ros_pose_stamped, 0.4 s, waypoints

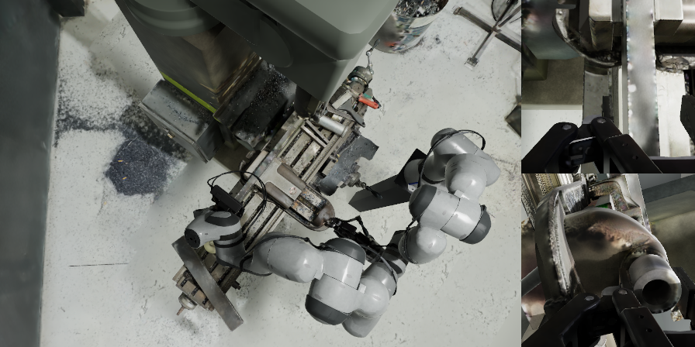R 200 127 13, 100 0 -1, 1 -29 96, 34. L 581 309 89, 0 -57 -82, -100 -1 0, 53. Camera 414 355 1410, 11 -14 -98, -79 -61 0
right_pose: {position: {x: 0.2004, y: 0.1273, z: 0.0130}, orientation: {x: 0.568, y: 0.425, z: 0.566, w: 0.420}}
right_gripper: {position: 0.0339}
left_pose: {position: {x: 0.5811, y: 0.3089, z: 0.0890}, orientation: {x: 0.677, y: -0.673, z: 0.212, w: 0.211}}
left_gripper: {position: 0.0532}

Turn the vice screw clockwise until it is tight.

right_pose: {position: {x: 0.2009, y: 0.1269, z: 0.0152}, orientation: {x: 0.691, y: 0.151, z: 0.692, w: 0.147}}
right_gripper: {position: 0.0003}
left_pose: {position: {x: 0.5811, y: 0.3090, z: 0.0888}, orientation: {x: 0.676, y: -0.673, z: 0.212, w: 0.211}}
left_gripper: {position: 0.0539}
